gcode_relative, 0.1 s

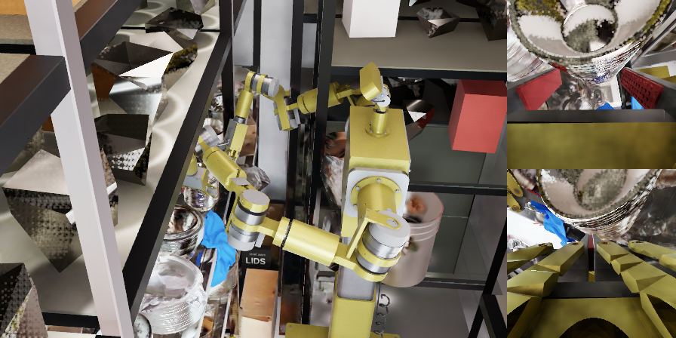R 491 -110 113, 22 45 -87, 43 -84 -33, 0. L 570 -28 93, 9 -53 -85, -98 9 -16, 82. Camera 164 1489 1263, 11 -82 -56, -99 -14 0

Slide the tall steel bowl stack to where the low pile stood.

T1 G91 G1 X-1.7 Y-4.8 Z-0.5 A-0.9 B0.2 C0.1 S0.0
T2 G91 G1 X-1.7 Y-6.5 Z-0.4 A-0.7 B-0.2 C0.2 S83.0
